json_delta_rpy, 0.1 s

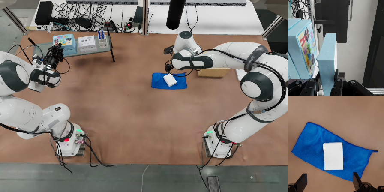R 448 -212 170, 0 0 -100, 44 -90 0, 88. L 546 593 296, 97 -25 2, -1 2 100, 27. Camera -204 25 1159, 40 -2 -91, 1 -100 2

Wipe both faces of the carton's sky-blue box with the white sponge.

{"right": {"position": {"x": 0.4, "y": 0.3, "z": 0.0}, "rotation": {"roll": 0.1, "pitch": -0.1, "yaw": 0.0}, "grip": 1.00}, "left": {"position": {"x": 0.7, "y": 1.8, "z": -2.1}, "grip": 0.00}}
